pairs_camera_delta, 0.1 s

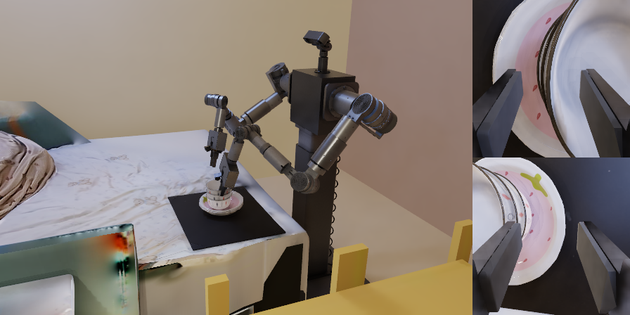R -111 31 1981, -16 98 9, -34 -14 93, 30. L -65 149 1851, -29 83 48, -17 -54 83, 30. Camera 905, 0 -94 -34

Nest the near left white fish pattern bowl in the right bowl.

R: position x=+2 y=+3 z=+1 rotation rx=+0.2 ry=+0.0 rz=+0.2 grip=+1 | L: position x=+0 y=-9 z=-6 rotation rx=-0.1 ry=-0.1 rz=+0.0
